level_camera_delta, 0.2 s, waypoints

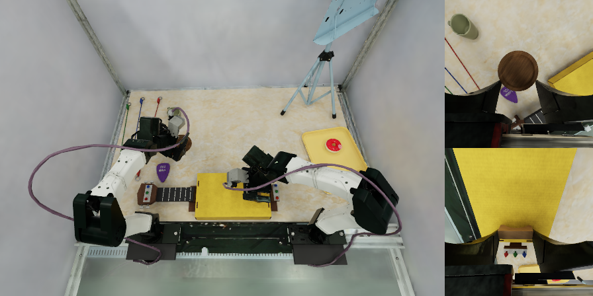R 94 877 306, -36 93 -1, 0 1 100, 72. L -223 825 477, 39 73 56, 82 0 -57, 80. Camera 960, -4 87 50, 100 4 0

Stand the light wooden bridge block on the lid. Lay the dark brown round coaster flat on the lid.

R500500500500500500489 L500502498499500500493
